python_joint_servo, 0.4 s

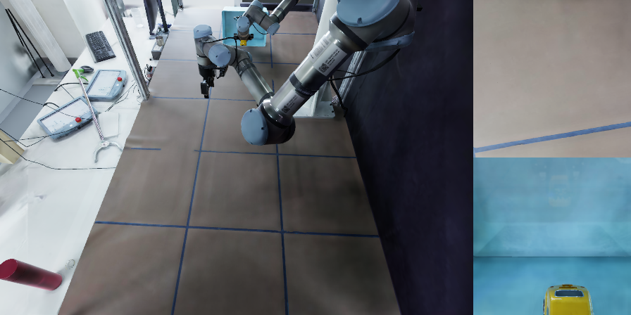R joints 36 -83 108 -116 91 144, 402 -575 68, -1 -70 -71, -100 2 0, 44. L joints -47 -136 -91 -78 -122 137, 562 161 194, 0 0 -100, 19 98 0, 87. Camera 388 1143 1012, 2 -58 -81, -100 -4 0
right.servo_j([0.635, -1.450, 1.880, -2.022, 1.581, 2.513])
right.gripper.move(0.044)
left.servo_j([-0.828, -2.375, -1.593, -1.357, -2.121, 2.397])
left.gripper.move(0.087)

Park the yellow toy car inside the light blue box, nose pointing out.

right.servo_j([0.656, -1.566, 1.796, -1.823, 1.579, 2.493])
right.gripper.move(0.004)
